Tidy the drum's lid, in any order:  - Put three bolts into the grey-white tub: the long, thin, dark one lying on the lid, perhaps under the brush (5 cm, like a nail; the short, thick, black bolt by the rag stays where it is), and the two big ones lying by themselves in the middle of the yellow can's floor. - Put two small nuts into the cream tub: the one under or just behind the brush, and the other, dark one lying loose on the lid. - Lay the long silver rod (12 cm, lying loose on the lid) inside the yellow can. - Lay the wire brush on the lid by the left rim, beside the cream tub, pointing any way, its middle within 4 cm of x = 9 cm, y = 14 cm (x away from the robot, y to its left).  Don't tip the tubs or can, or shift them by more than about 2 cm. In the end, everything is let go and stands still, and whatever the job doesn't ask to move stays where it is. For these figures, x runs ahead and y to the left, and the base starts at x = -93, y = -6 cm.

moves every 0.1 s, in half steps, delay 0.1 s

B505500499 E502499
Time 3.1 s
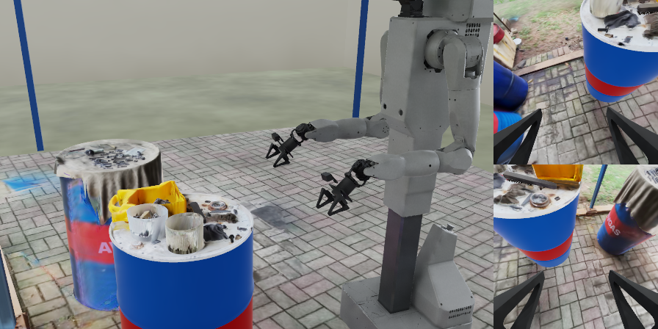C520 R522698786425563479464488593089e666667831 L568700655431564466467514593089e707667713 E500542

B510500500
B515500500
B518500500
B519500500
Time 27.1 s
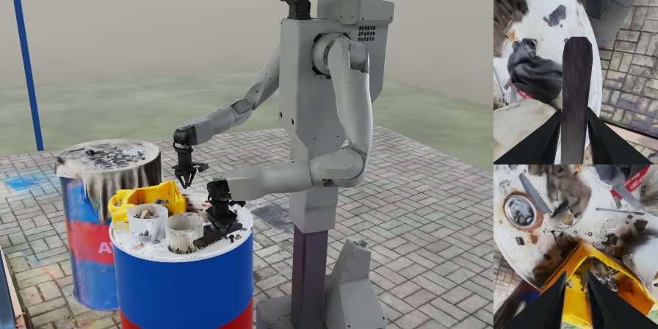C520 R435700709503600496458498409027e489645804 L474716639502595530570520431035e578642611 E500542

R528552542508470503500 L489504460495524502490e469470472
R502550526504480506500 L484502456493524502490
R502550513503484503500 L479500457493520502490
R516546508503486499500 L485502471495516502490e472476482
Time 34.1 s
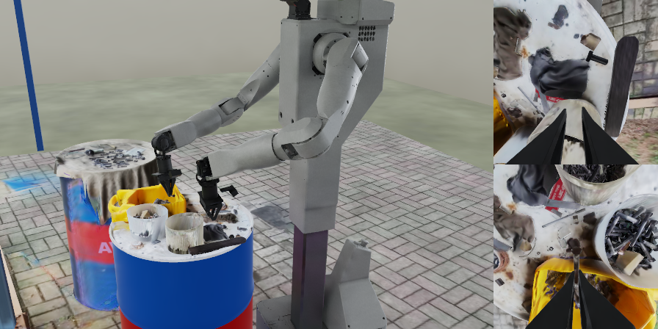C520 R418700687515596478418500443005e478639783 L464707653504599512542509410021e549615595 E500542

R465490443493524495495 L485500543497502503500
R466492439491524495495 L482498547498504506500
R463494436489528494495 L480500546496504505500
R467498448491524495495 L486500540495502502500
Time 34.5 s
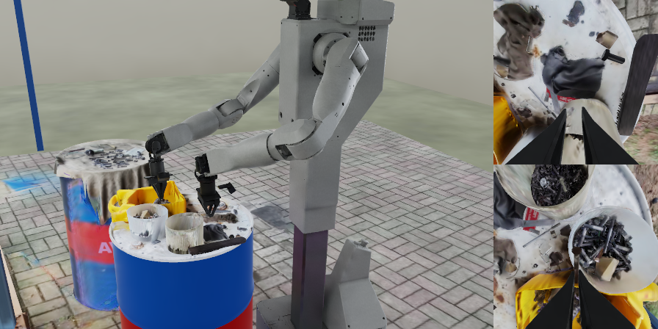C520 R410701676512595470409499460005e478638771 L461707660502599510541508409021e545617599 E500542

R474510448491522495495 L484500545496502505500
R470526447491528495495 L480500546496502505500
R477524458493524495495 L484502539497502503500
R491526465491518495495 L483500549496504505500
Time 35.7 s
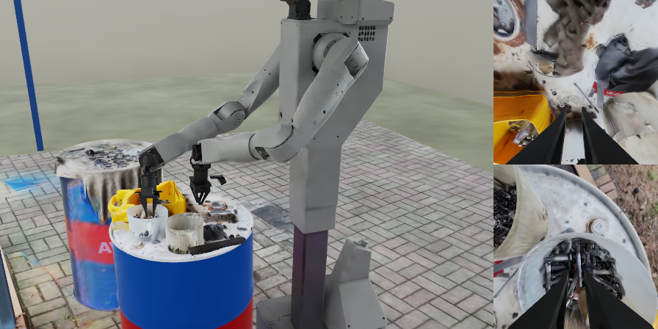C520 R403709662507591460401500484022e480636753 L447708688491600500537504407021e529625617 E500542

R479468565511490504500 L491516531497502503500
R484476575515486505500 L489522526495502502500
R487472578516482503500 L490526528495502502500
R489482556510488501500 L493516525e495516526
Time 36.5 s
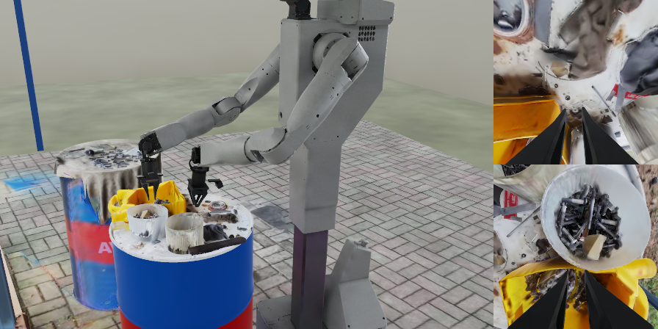C520 R401702685508597476406500465022e475635771 L443715696487599496536501407021e525631627 E500542

R486500565509490503500 L497520520499502504500
R490508571513486505500 L495524513
R494512578515482505500 L495528513497500503500
R492504554509488503500 L497520514e503516522
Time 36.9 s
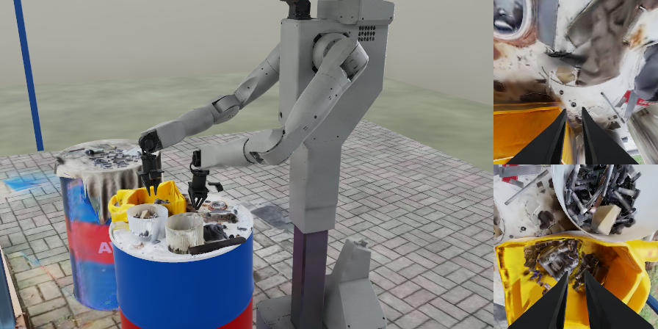C520 R399703697506599485410499456022e473635779 L442720699485599495536501407021e525633631 E500542

R492516554509490503500 L499516515e504516518
R494532555509488505500 L502516511499502502500
R498538554511488504500 L502516507
R501534547509490503500 L499512508
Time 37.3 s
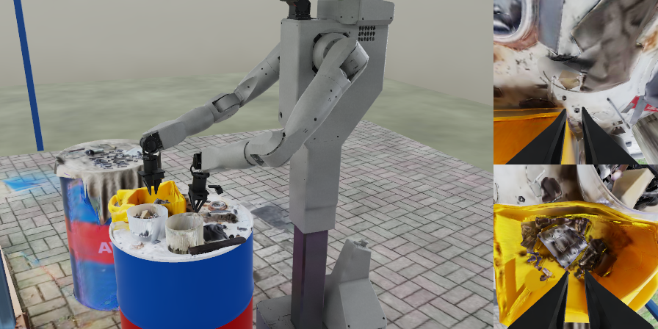C520 R398708707504600491414498448022e473634785 L442723701484599494536500407021e525635634 E500542

R498514529506494502500 L499508508
R495510526504496501500 L500504506
R493512525504496501500 L501504504
R497514522504494501500 L499504504
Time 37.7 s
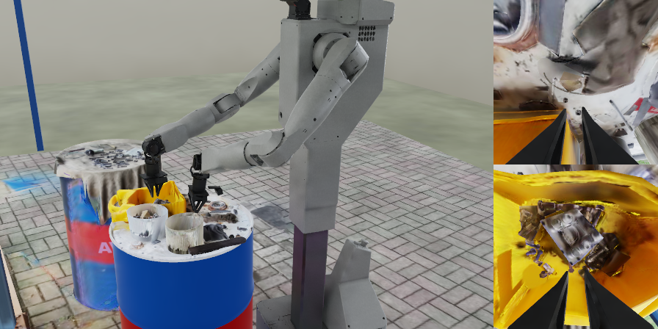C520 R398712712502600495417498444022e474635787 L442724701484599494536500407021e525636634 E500542

R498514523504496499500 L501504504
R499512521504498499500 L499502504
R498508518504498501500
R498508518504496501500 L499502504e504506508
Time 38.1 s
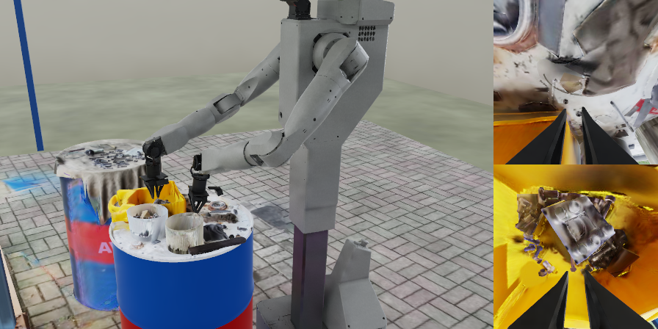C520 R397715715501600497419499442022e474635788 L442725702484599494536500407021e525636635 E500542

R498508518 L499502504e504508508
R497506514 L502504505
R499502510
R499500508
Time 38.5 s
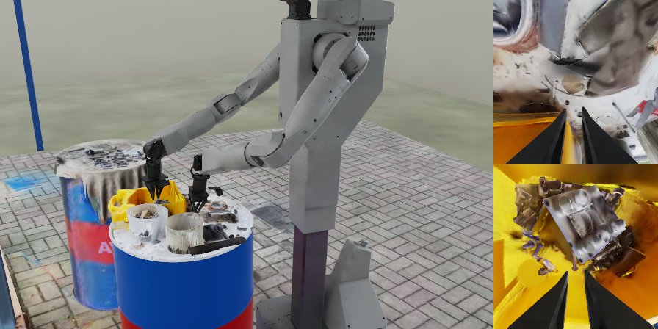C520 R397716717500600498420499440022e475635789 L441725702483598494536500407021e525637635 E500542

R500498506
R498498506
R498498506
R499498504
R497498503
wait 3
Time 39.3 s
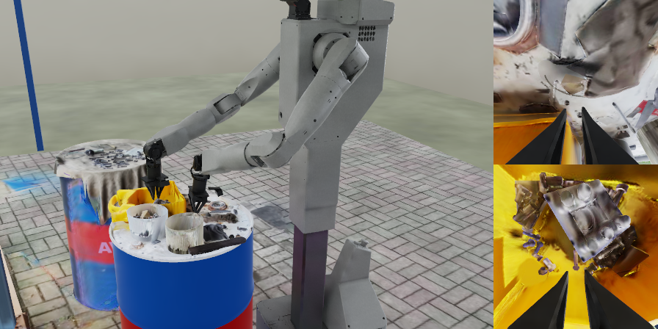C520 R397717717500600498420499440022e475636789 L441725702483598494536500407021e525637636 E500542

hold
R502518501502498501500 L495500507497502501500
R504532499503496503500 L491502514
R505538498 L491502520498504499500
R508524490 L495500515
R508518490 L498506506
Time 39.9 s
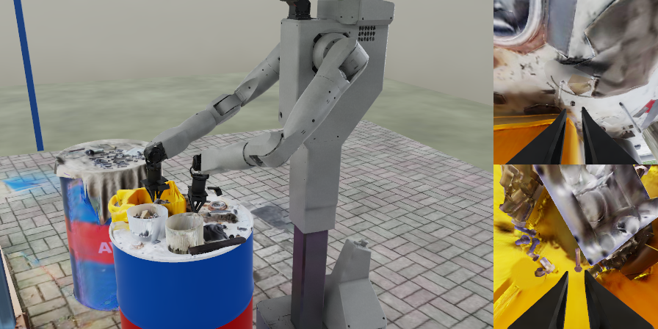C520 R397722720499600501420500440022e475636788 L440726705483598493534499406021e524637638 E500542

R502516494 L499512497
R501518498 L499518496
R503518499 L500516500
R504514495 L501510503
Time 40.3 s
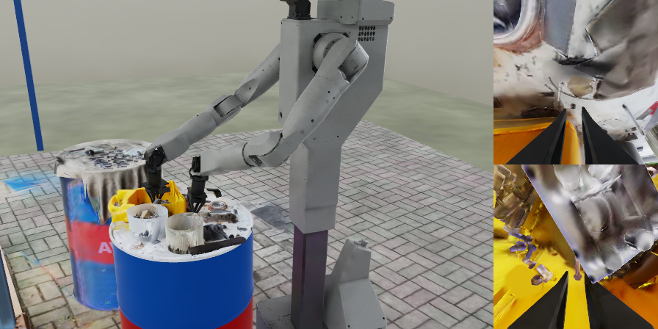C520 R397724719499600500420499439022e476637786 L439728704483598493534499406021e524637640 E500542

R503514497 L503512503
R503516499 L501514503
R503516499 L502516501
R503512499 L502510501
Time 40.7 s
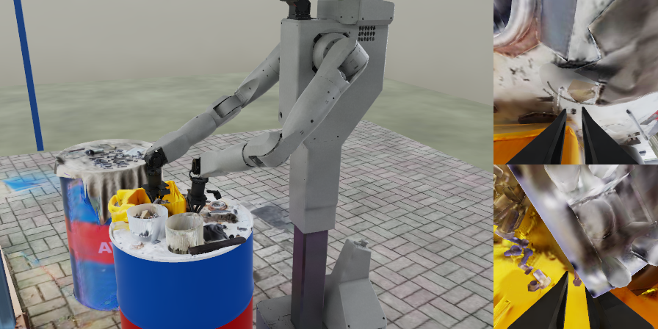C520 R397726718499600500421499439022e476637785 L439730704483598492534499406021e524638641 E500542

R503506499 L501506503
R503502499 L504508501
R503502499 L502508501
R503502497 L502506501
R503504497 L502506501
L504508501
L502506501
L502506501
R501500498500498500495 L504508501502500501495
R501500498500500500495 L502506501502500501495
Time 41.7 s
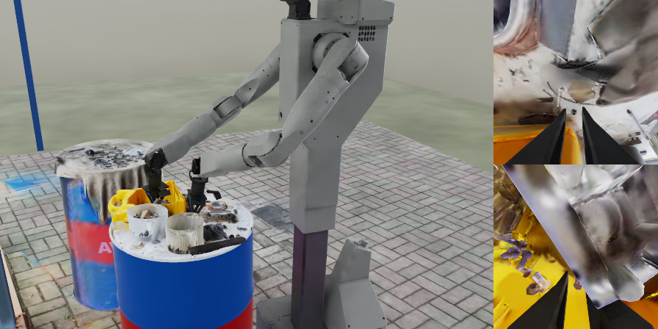C520 R397727719499600500421499439022e476637784 L439730704484598492533498406021e523638641 E500542

R501500498500500500494 L501506503504500501494
R499500497499500502494 L502508505504500501494
R498500495499500502494 L502508505504500501494
R495500496499500502495 L502506507504500501495
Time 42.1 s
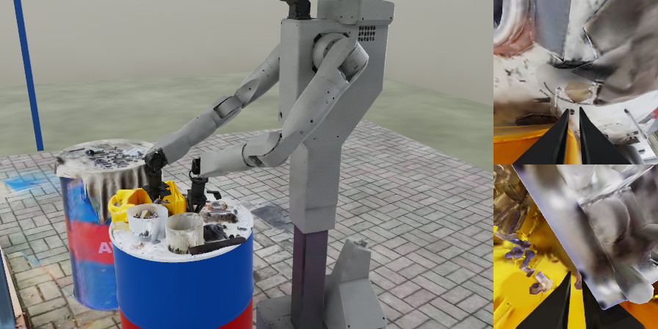C520 R398727719500600501421501439013e476637784 L440730704484598491533497406013e523638641 E500542

R498500495497500501495 L501508509506500502495
R496500494497500501495 L501508509506500502495
R494500494497500503495 L500506511508500503495
R494500494499500504495 L500506513508500503495
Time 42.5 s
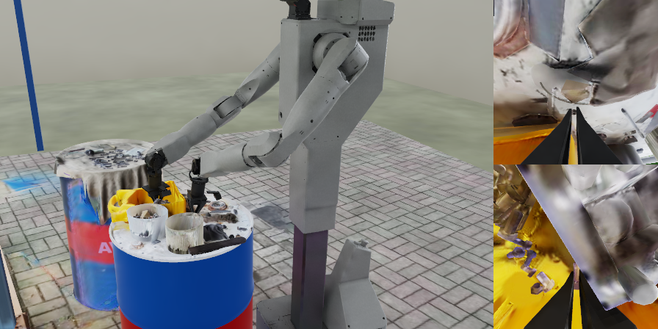C520 R398727719501600502421501439007e476637784 L440730703484598490533496406006e523638641 E500542

R494500494499500504495 L500508513508500503495
R494500494497500503507 L500508513506500502495
R494468494 L500472513506500502507
R494436494 L500440513508500503500
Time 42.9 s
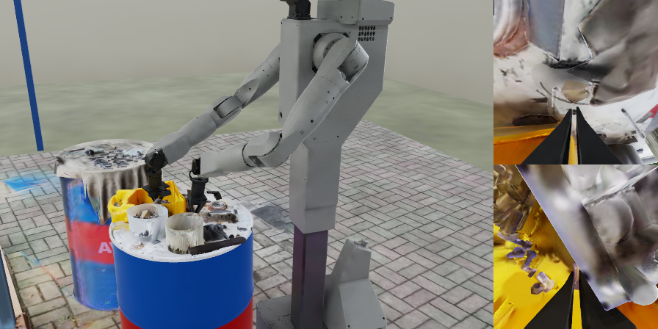C520 R398727719500600501421501439007e476637785 L440730703484598491533496406006e524638640 E500542

R497418497 L500418506506500502500
R492420504 L492414493506498502500
R487446506 L493450483
R488474504 L499486485
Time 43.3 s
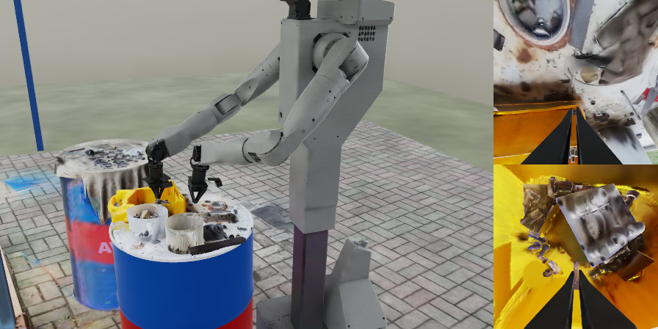C520 R399716717499600501421500438007e475636790 L440716708483598497532502405006e523635636 E500542

R494490504 L503502492
R497494503 L508506496
R497494503 L503502497
R497494501
